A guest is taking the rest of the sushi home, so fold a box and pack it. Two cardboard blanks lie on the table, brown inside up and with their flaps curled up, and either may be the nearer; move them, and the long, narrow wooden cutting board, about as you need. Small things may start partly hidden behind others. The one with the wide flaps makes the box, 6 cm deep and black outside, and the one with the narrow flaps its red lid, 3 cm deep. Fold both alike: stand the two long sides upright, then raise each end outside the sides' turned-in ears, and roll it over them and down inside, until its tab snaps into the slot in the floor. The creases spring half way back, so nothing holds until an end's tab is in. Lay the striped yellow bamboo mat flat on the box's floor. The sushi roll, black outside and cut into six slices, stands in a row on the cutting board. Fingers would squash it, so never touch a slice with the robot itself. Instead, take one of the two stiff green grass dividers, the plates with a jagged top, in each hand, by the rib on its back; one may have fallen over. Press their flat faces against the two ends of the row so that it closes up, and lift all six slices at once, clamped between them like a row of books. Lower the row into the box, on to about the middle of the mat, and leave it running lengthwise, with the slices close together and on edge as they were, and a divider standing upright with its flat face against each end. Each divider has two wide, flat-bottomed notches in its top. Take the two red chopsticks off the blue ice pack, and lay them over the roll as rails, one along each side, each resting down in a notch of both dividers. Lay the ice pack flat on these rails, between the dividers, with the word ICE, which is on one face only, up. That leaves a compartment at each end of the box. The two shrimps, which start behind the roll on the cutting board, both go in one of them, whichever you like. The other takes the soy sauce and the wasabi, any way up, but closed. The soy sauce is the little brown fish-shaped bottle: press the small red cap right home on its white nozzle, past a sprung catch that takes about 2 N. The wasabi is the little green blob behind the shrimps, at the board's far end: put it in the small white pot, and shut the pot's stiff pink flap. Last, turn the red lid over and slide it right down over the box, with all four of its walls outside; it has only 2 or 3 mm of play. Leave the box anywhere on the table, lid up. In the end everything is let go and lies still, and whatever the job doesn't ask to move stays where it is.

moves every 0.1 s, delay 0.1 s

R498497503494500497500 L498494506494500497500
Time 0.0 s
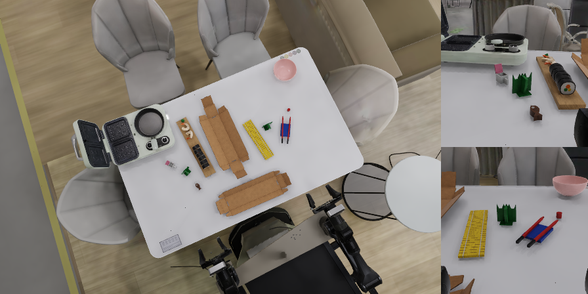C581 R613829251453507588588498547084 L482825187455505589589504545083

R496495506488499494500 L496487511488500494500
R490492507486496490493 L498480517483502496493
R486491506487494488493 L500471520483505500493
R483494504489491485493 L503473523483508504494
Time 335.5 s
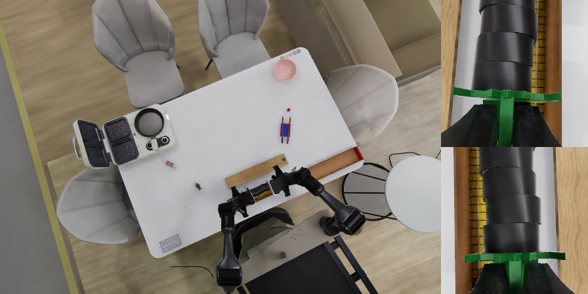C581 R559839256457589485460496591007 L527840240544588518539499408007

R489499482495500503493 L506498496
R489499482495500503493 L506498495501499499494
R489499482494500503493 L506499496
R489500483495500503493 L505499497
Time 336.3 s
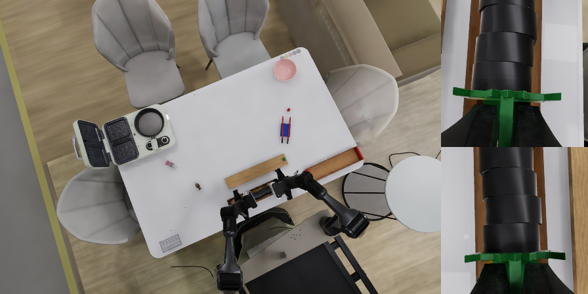C581 R561839252458589485460496591007 L530840236545588517539498408007

R484499490495500503493 L501499504
R484499490495500504493 L501499504
R484499490495500504493 L501499504
R484499490495500503493 L501499504
R484499490495500503493 L501499503
R484499490495500503493 L501499503
R484499490495499504493 L501499503
R484499490495499504493 L501499503
R484499490495499503493 L501499503
R484504489495500503493 L499503503501500499494
R484508489495501504493 L498507502501501499494
R484508489495501504493 L498506502
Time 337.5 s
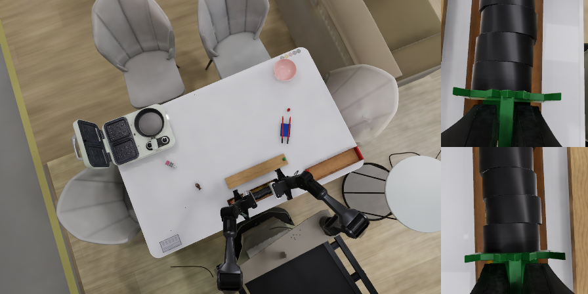C581 R561840252458589485460496592007 L530840236544588518539499408007

R484508488495501504493 L497508502
R484508489495501503493 L497510501499501499494
R484508489495501503493 L497510501
R485509489495501503493 L496511501499501499494
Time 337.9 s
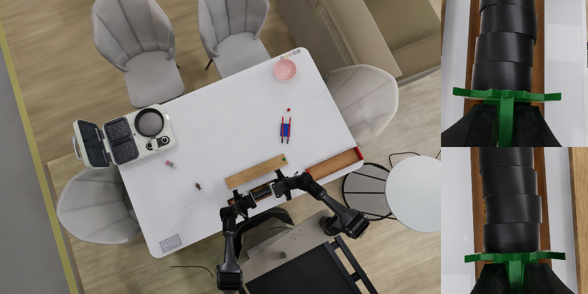C581 R561842252457589486462496592007 L529842236545588518538500407007

R485510489494501503493 L496511501
R485511489494501503493 L496511500499501499494
R485509489495500503493 L496509500
R486507489495500503493 L497507500
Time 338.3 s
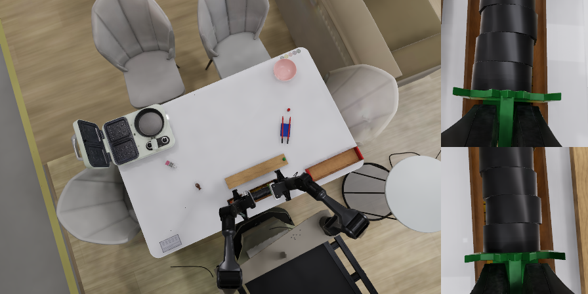C581 R561844252456589487463496593007 L529844237545587518537500407007

R486505490495500502493 L497505500
R486504490495499502493 L498504500
R486503490495499502493 L498503500
R486503490494499502493 L498503500
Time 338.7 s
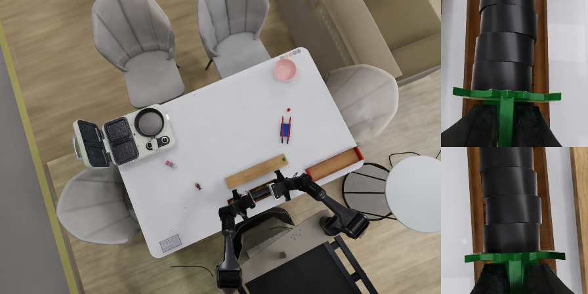C581 R560845251456589487464495593007 L529845237546587518536500407007

R486503490495499502493 L498503500
R486503490495499502493 L498503500
R486503490494499502493 L498503500
R486503490494499502493 L498503500
R486503490494499502493 L498502499
R486503490495499502493 L498501499
R486503490495499502493
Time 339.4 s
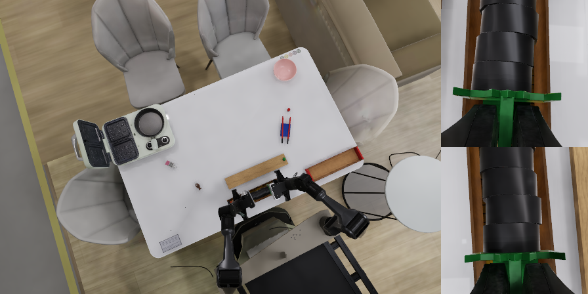C581 R560845252456589487464496593007 L528846237546587518537499407007

R488502490495499502493
R489501490495499502493
R489501490496499502493
R489501490496499502493
R489501491496499502493
R490501490496499501493
R490501490496499501493
R489501490495499502493
R489501490495499502493
R490501490496499501493
R490501490496499501493
R490502490496499502493 L501501499
R490503489496499502493 L501502499
R490503489496499501493 L501502498
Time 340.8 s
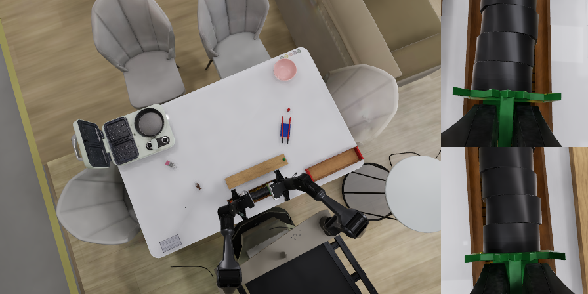C581 R560845251455588487464496593007 L528846237546587517537499407007

R491504488495499501493 L501503498
R491506489495499501493 L502505499
R491508489496499501493 L502507499
R491512490496499502493 L502510500
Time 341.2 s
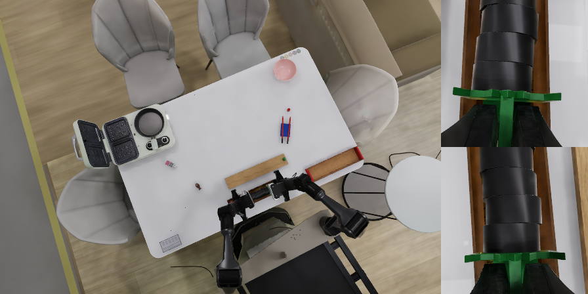C581 R560846251455588486464496593007 L528847236546587517537499407007

R491514490496499502493 L502512500
R491517490496499501493 L502515500
R491519490496499501493 L502517501
R491520491496499501493 L502519501
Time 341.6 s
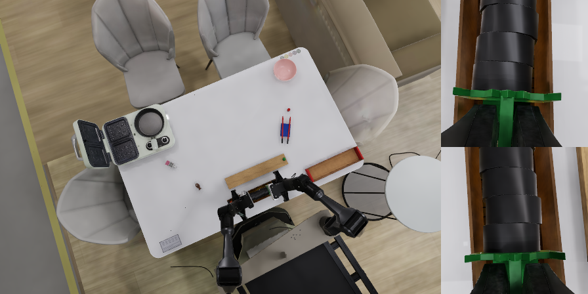C581 R560849251455588486464496593007 L528850236546587517537499407007

R491520490496498501493 L503519500
R491514490496498501493 L503512500
R491512489495499501493 L503510499
R491511489495499501493 L503509498
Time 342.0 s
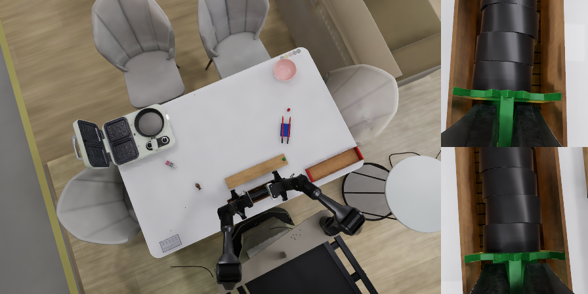C581 R559855251455588487464495593007 L527856236546587518537499407007

R492510489495499501493 L503508498
R490507488496499502493 L502505498
R489505488496499502493 L501503498
R488504487495499501493 L500502497
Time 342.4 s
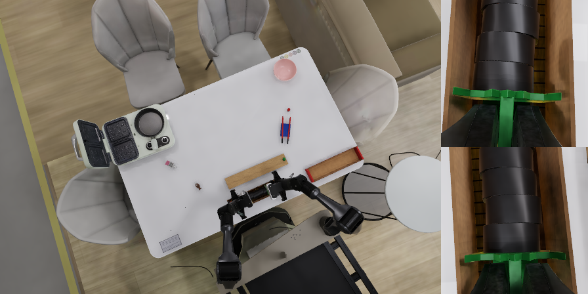C581 R559858251455588487465495593007 L527859237545587519538500407007

R488504486495498501493 L499503496
R488505486495498501493 L500503496
R489505486495498501493 L501504496
R490506487496498501493 L502504497
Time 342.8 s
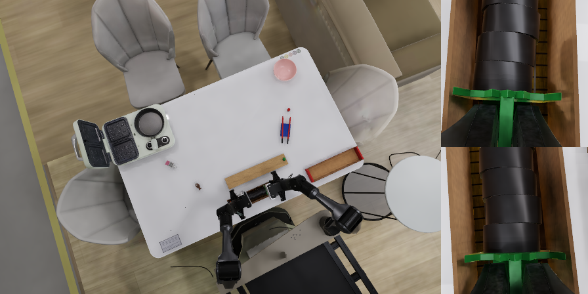C581 R558859251454588487465496593007 L526859236545587519538500407007

R491506487496498501493 L503505497
R492505487496498500493 L503504497
R492504486495498500493 L503503497
R492504486495499500493 L503503496
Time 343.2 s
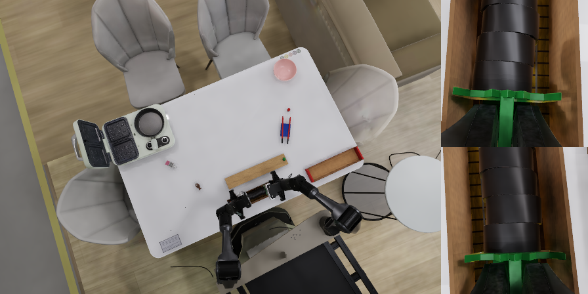C581 R558860251454588487464495593007 L525860236545587519538501407007

R492504486495499500493 L503503496
R492504486495499500493 L503503497
R492504486495499500493 L504503497
R492504486495499500493 L504502497
R492503487495499500493 L504502497
R492503487495499500493 L504502496
R492503487495499500493 L504502497
R492503486495499500493 L504502497
R492503487495499500493 L504502497
R492503487495498500493 L504502497
R493503488495498500493 L503502497
R495503489495499500493 L503502497
R496503490495499500493 L503502497
R497503491495499500493 L502502497
R498503493495499500493 L502502497
R499503494495499500493 L502502497
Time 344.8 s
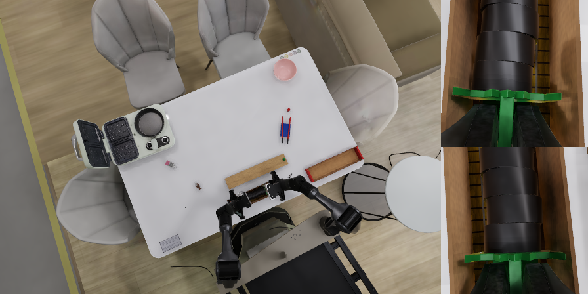C581 R557860251454588488464494593007 L525860236546587520538501407007

R500503494494499500493 L501502497
R501503494494499499493 L501501497498502500494
R501503494495499499493 L501501497498502500494
R500503494495499499493 L500501496498502500494
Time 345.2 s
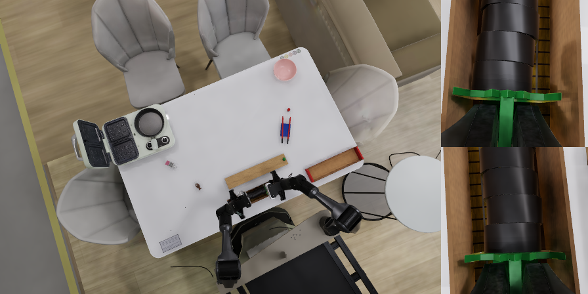C581 R558860251453587487464495593007 L526860237546587520539501408007

R500503493495499499493 L500501496498502500494
R500503493495499499493 L500501496498502500494
R500503493495499499493 L500501496498502500494
R500503493495499499493 L500501496498503500494
R500503493495499499493 L500501496498503500494
R499502494496499499493 L500501496
R499502494497499499493 L500501496
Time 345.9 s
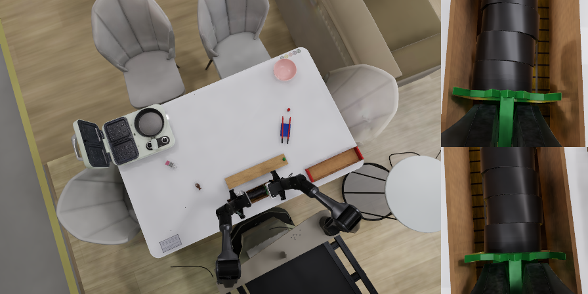C581 R558860251453587485464496593007 L526861237546586520538500408007

R499501495 L500501496
R499501495 L500501496
R499501495 L500501496
R499501495 L500501497
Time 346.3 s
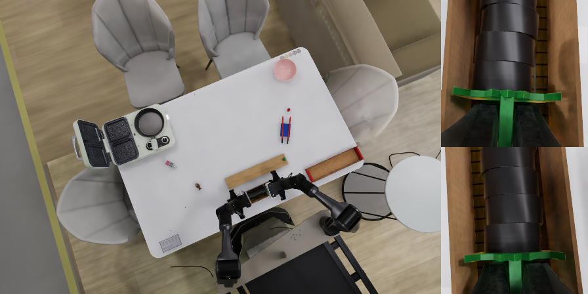C581 R558860251453587485464497593007 L526861237547586519537500407007

R499501495 L499501497
R499501496 L500501498
R499501496 L500501498
R499501496 L499501498
R499501496 L499501498
R499501496 L500501497
R499501496 L500501498
R500501496 L500501498
R500501497 L500501498
R500501497 L500501498
R500501497 L500501498
R500501497 L500501498
R500501497 L500501498
R500501497
R500501497
R500501497
R500501498
R500501498
R500501498499499500514 L500500499500500500514
R500501498499499500508 L500500499500500500509
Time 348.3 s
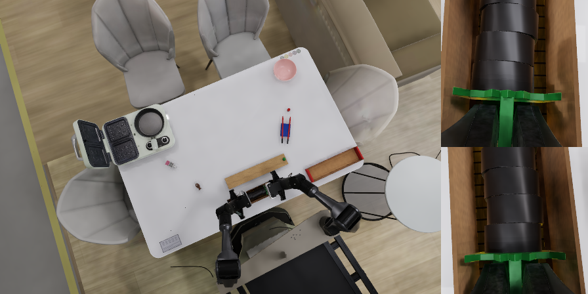C581 R558860251454587484464498593008 L526861236547587518537499407008

R500500498500500500505 L500500499500500500505
R502501503 L498500500
R505503504 L498500500
R505503504 L498500500
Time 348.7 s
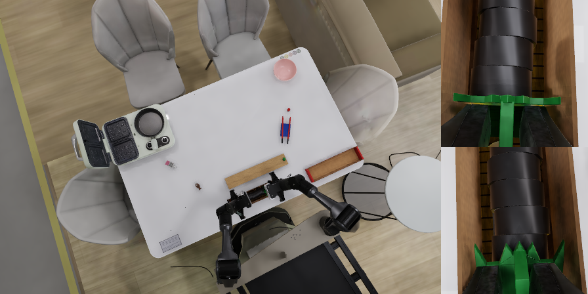C581 R556860249453586482463500593015 L526861236547586517536499407015

R505503504 L498500500
R505503505 L498500500
R505503505 L498500500
R505503504 L498500500
R507498505 L497496500
R508494506 L495492500
R510488506 L494485499
R511482508 L493480498
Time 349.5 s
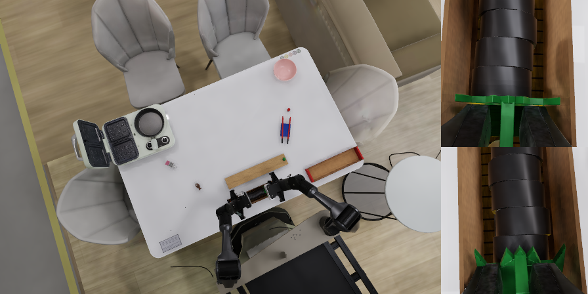C581 R556859248453586481463501593015 L526860236547586518536499407015

R512475510503500499511 L492474499500499501511
R513470513504501499511 L491469500500499501511
R513479513504501499506 L491477501500499502506
R512489513504502499500 L493488501
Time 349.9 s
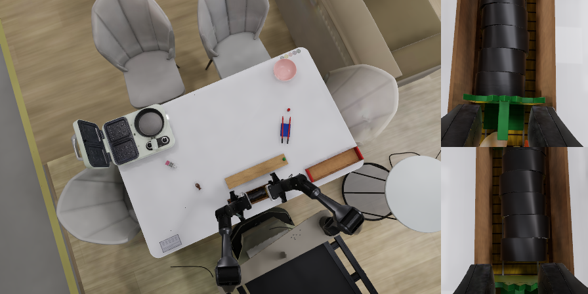C581 R557851247453586478461502592025 L526852235548586517535499406025

R510497515504503499500 L494496502
R509499516505503499500 L494498503
R508499516505503499500 L495498503
R508499516505503499500 L495498504
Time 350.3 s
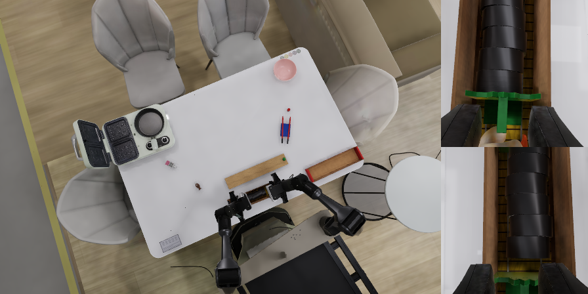C581 R557850246454586478461503592025 L525850234547586517535499406025

R508499516505503500500 L495498504
R508500515505503500500 L495498504
R508500515505503499500 L495498504
R508500515504503499500 L495498504
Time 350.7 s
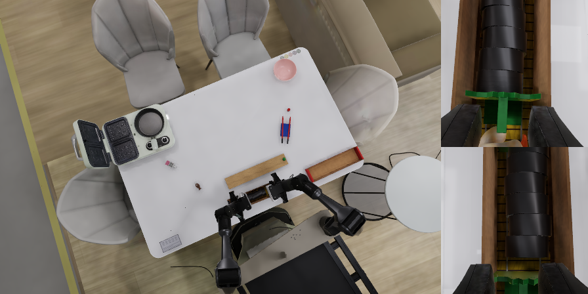C581 R558850247454586478461502592025 L525850234547586517535499406025

R508500515504503500500 L496499503
R508500515505503500500 L497500501
R508500515505503500500 L498500500
R508500515504503500500
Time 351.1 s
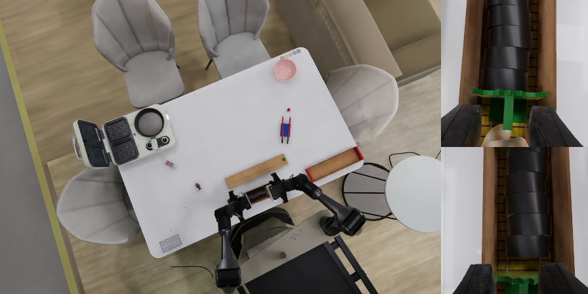C581 R558850247454586478461502592025 L525850235547587518536500407025

R508500515505503500500
R511499516505503499500
R513498517505503499500
R515497518504503500500
R517497518504503500500
R516498517505502499500
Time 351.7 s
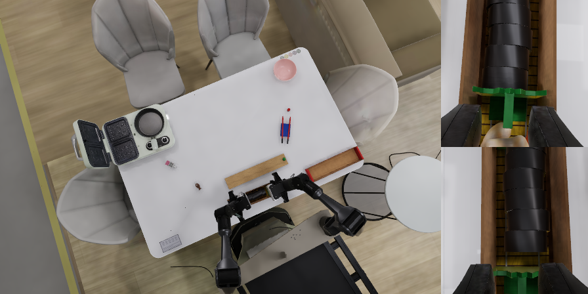C581 R559849248454586478461502592025 L524850235546587517536499407025

R512499515505502499500
R511500513504502499500
R510501514504502499500
R510501514505502499500
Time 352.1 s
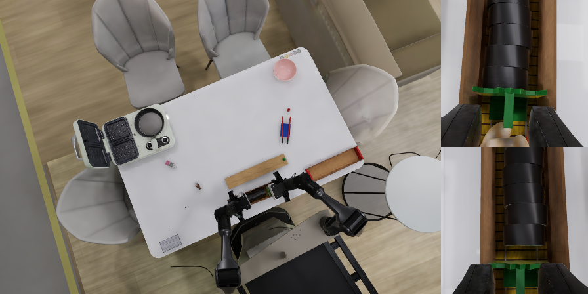C581 R560848248454586478461503592025 L524850235546587517536499407025

R510501514505502499500
R509501514505502500500
R509501514505502500500
R510501514505502499500
R510501514505503499500
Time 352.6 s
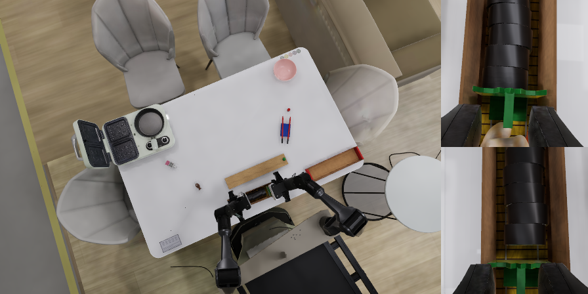C581 R560848248454586478461502592025 L524850235546587517536499407025

R509501514504503499500
R509501514504503499500
R509502514504503499500
R509502514504503499500
R509502514504503499500
R509502514504503499500
R509502514504503499500
R508501512504502499500
R505501508503501500500
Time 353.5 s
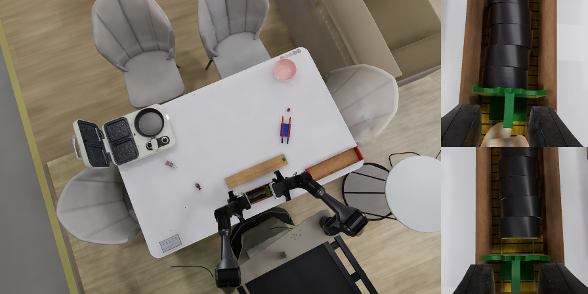C581 R561848250454586480462502593025 L524850235546587517536499407025

R503501505
R502501504
R501501503
R500500503
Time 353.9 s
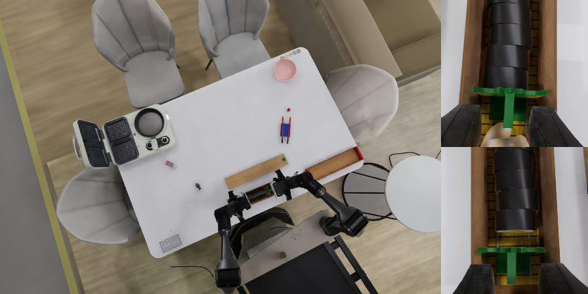C581 R562848251454587481462501593025 L524850235546587517536499407025

R500500503
R500500503
R500500503
R500500503
R500501502
R501501502
hold
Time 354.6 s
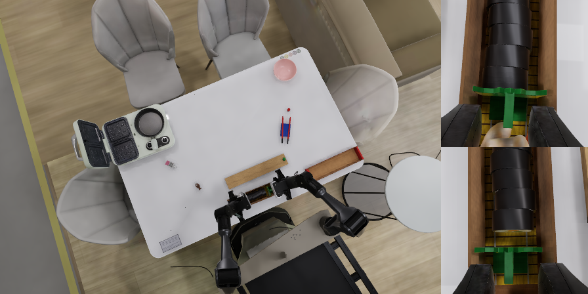C581 R562848251454587482463500593025 L524850235546587517536499407025

hold
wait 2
R501508498500501500491
R502516495500501500491
R501519495500501500492
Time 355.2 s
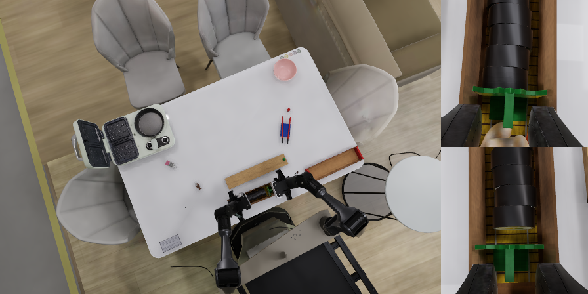C581 R563850251454587482463500593019 L524850235546587517536499407025

R499518496
R497516497
R496516497
R496515497
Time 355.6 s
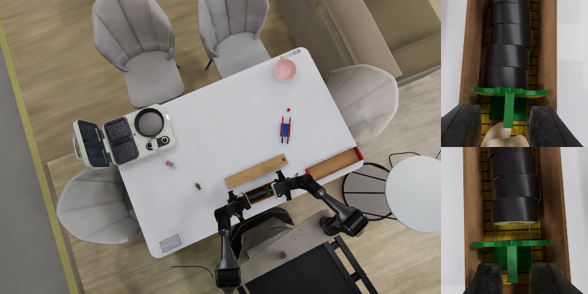C581 R564854251453587484464498593014 L524850235546587517536499407025

R496514496
R497512495
R497512495
R497512495
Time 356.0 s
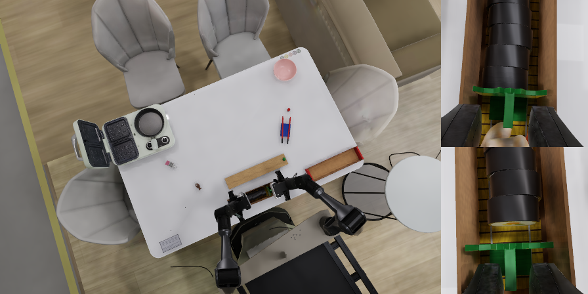C581 R563858251453587485465498594014 L524850235546587517536499407025

R497512496
R497509496
R498507495
R498505495
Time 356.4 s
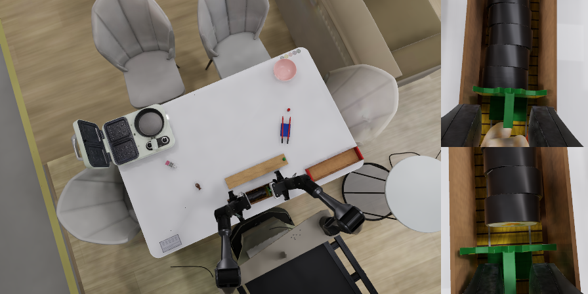C581 R563860251452587485465497594014 L524850235546587517536499407025

R499504495
R499504495
R499504495
R499504495
R499504495
R498504496
R499503496
R499502497
